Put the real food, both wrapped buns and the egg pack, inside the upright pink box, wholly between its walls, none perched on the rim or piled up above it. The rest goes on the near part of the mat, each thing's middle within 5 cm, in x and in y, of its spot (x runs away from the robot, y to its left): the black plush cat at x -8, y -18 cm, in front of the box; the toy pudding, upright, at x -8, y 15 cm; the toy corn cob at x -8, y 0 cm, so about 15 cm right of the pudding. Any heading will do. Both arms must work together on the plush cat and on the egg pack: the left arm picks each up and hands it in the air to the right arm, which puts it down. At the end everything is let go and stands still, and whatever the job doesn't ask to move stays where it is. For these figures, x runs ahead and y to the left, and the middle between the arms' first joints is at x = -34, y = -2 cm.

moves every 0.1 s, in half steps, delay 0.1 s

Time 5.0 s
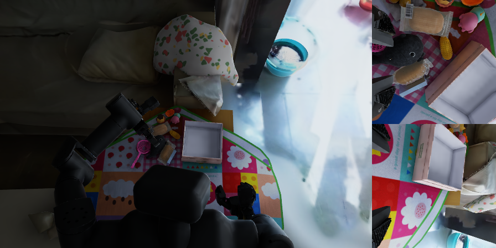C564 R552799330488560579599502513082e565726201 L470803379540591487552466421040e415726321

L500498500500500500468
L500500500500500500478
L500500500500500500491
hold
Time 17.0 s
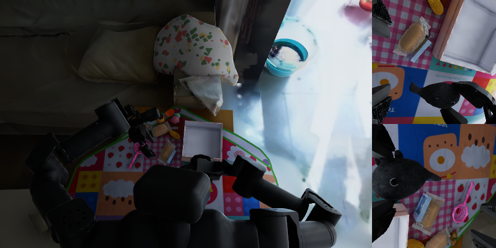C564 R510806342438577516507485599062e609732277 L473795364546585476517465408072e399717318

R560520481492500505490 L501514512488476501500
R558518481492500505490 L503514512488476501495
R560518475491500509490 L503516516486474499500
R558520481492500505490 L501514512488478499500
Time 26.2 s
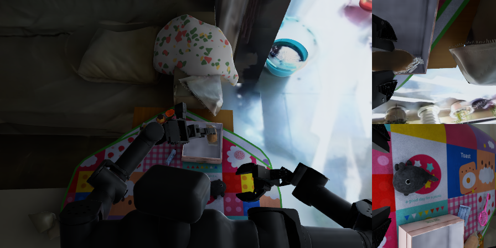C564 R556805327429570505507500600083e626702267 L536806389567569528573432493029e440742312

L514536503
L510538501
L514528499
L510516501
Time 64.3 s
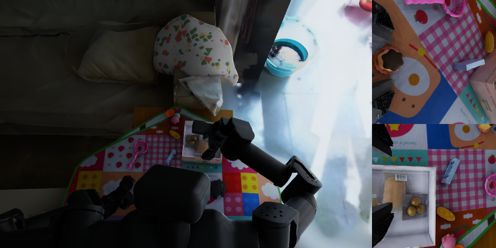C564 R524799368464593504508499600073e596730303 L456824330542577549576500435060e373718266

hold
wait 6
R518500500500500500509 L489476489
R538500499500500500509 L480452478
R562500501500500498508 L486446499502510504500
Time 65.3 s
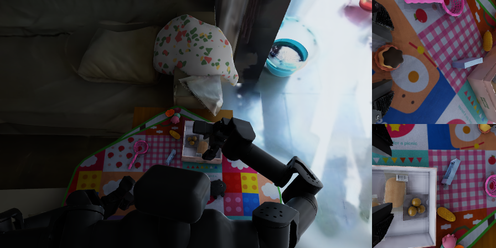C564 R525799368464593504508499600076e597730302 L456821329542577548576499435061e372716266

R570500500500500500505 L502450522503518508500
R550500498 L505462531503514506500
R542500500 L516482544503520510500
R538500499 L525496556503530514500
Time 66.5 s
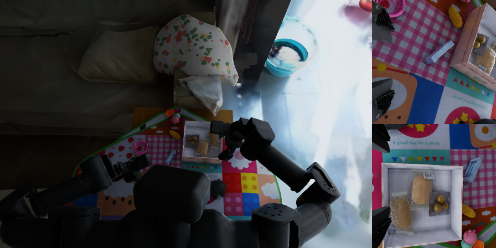C564 R541799368464593504508499600082e606726296 L465813348544584532539514409058e379724282

L524502552503528514491
L522494548505520510493
L520494550505520510500
L524502554503528514500
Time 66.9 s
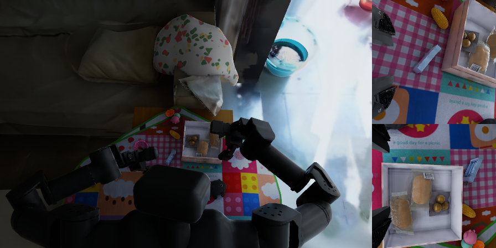C564 R541799368464593504508499600082e606726296 L470813358543586527522519404048e385726292

L520496548505520508500
L520494548503520510500
L524502552503528514500
L524494548505520508500e533502539
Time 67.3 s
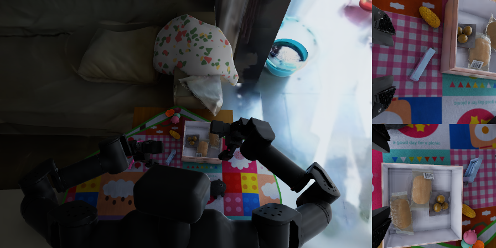C564 R541799368464593504508499600082e606726296 L475813366540590520503521402048e391726302

L518496546503520510500e535500537
L524502554503528514500
L522494546505520508500
L520496546505520510500
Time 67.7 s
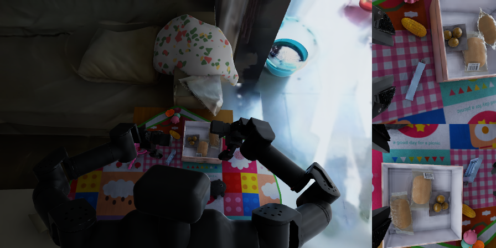C564 R541799368464593504508499600082e606726296 L480812376536592516485523404048e400726312

L522502550503526514500
L522494546503520508500
L513496539503516508500
L511502535501518510500
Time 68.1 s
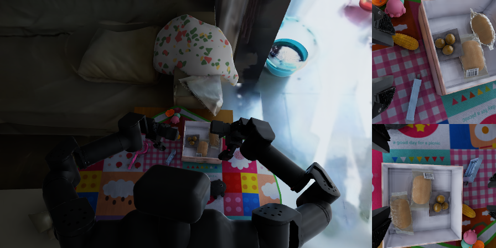C564 R541799368464593504508499600082e606726296 L484812384532594512469523408048e408723319

L517498536503518508500
L511496531503514506500
L504500520502508504500
L505500516500506504500
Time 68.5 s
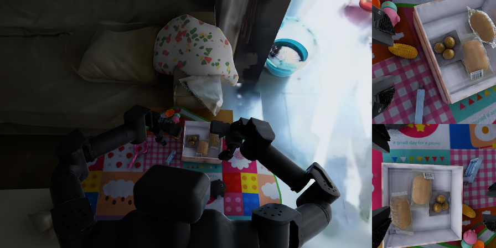C564 R541799368464593504508499600082e606726296 L487812390529595510458522412048e414721324

L505500514500506504500
L507498517502508504500
L505498516502508504500
L505498516502506504500
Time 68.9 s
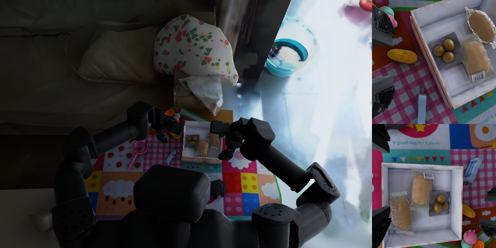C564 R541799368464593504508499600082e606726296 L489812392527596509453521414048e418720326

L505498514502506504500
L501500508
L498500504
L496500502
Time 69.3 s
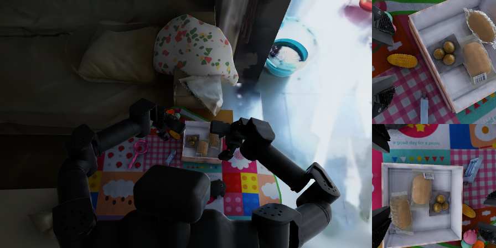C564 R541799368464593504508499600082e606726296 L490812394525596509450521416048e421719328

hold
hold
hold
L504522504
L512544505
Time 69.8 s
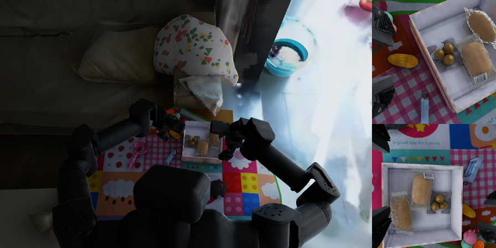C564 R541799368464593504508499600082e606726296 L490812395525596509450521416048e422720328

L514552501
L514548499
L510542503
L510538501
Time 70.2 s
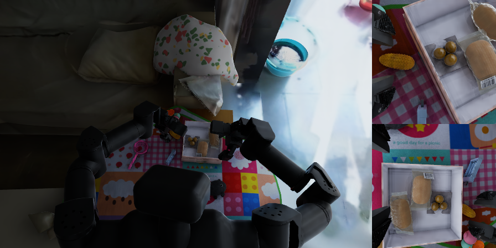C564 R541799368464593504508499600082e606726296 L492821396525596509450521416048e429723328

L504522498500500500460
L502508498500500500460
L502500500500500498460
L500502500500500498476
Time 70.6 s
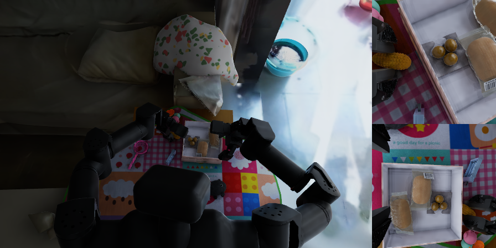C564 R541799368464593504508499600082e606726296 L493825396525596509450521416024e433724327

L500502500500500500477
L498502500500498500477
L498482500
L500462500
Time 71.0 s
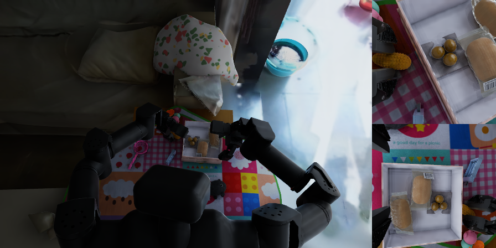C564 R541799368464593504508499600082e606726296 L493825396525596509450521416023e432724328

L502438502
L502422504
L502424504
L501432506
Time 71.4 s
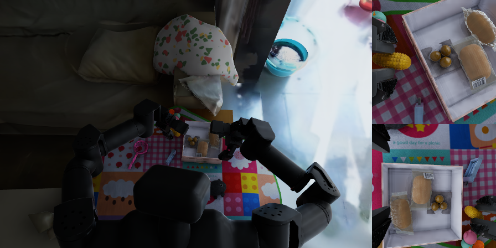C564 R541799368464593504508499600082e606726296 L493813395525596509450521416023e425720328

L502460504
L502484504
hold
hold
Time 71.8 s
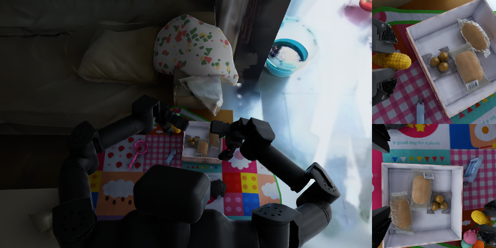C564 R541799368464593504508499600082e606726296 L493806396526596509450521416023e422718329

hold
L498500472
L499500444
L500504426500504500490
L500506424
L498504424
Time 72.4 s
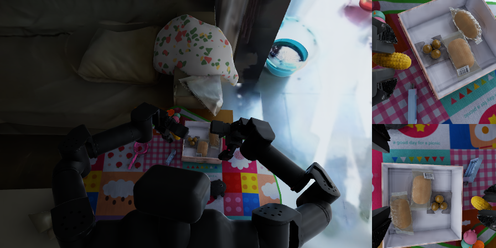C564 R541799368464593504508499600082e606726296 L493806385526596509450521416023e415719326

L500504450
L500504450500504500490
L499502440
L500504424
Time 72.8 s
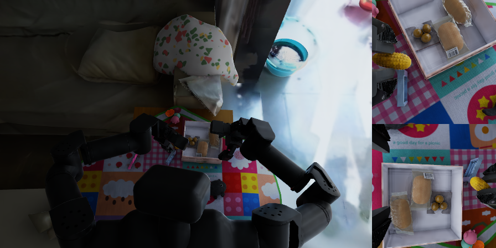C564 R541799368464593504508499600082e606726296 L493807374525596509449521417023e410720323

L500504450
L500506452
L499508442500502500490
L501510422e480522470
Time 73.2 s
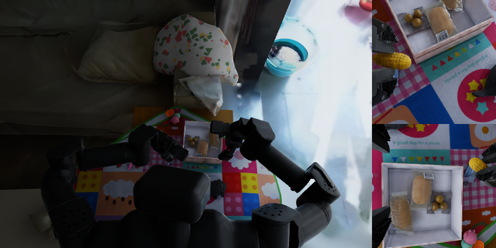C564 R541799368464593504508499600082e606726296 L492807364525596509449521417023e406722320

L498508450e486518477
L500512450
L501512444502502500490
L501518422
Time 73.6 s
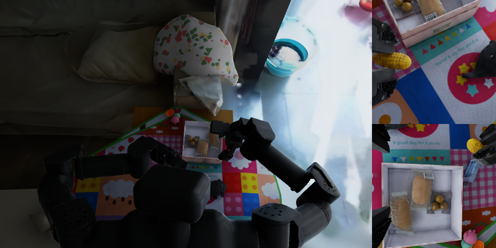C564 R541799368464593504508499600082e606726296 L492809351526596509447521418023e403725315

L500512448
L500516452
L499518446
L500524430498504500490
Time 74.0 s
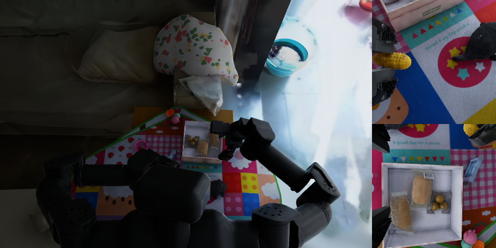C564 R541799368464593504508499600082e606726296 L492811342526596509447522418023e402727312

L500516454
L500520474
L500526482
L498530480
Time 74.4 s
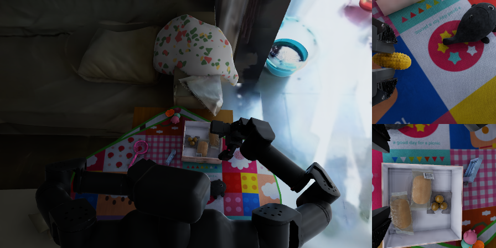C564 R541799368464593504508499600082e606726296 L493815333526596508446521419023e401730309

L501526484
L503516488
L505514492
L504514498
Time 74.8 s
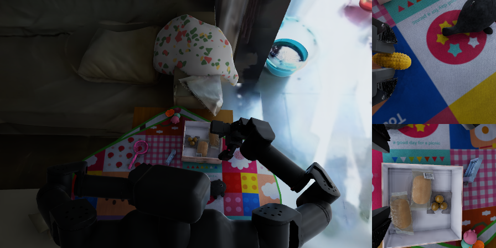C564 R541799368464593504508499600082e606726296 L492820329525596508446521419023e401732307

L502516498
L502514496
L502514496
L504512496
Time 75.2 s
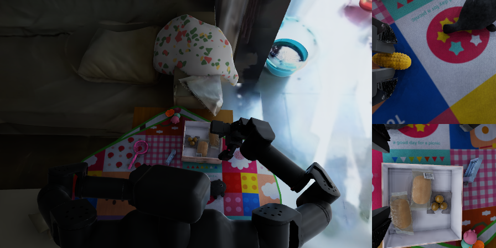C564 R541799368464593504508499600082e606726296 L492823329525596508446521419023e402733306

L504506498500500498528
L504502496500500498528
L502500498500500500525
L502500500500500500512
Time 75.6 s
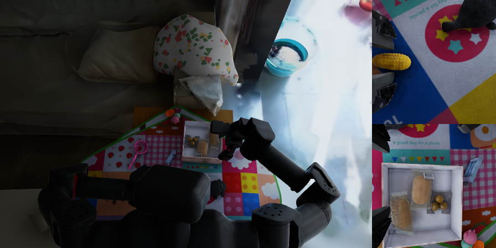C564 R541799368464593504508499600082e606726296 L492825329526596508446521419043e402733306

hold
hold
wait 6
L496480500
L490460497
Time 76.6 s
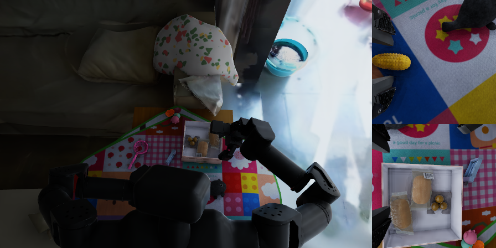C564 R541799368464593504508499600082e606726296 L492824328526596508446521419050e401733306

L484434499
L480420500
L484426501
L486442503
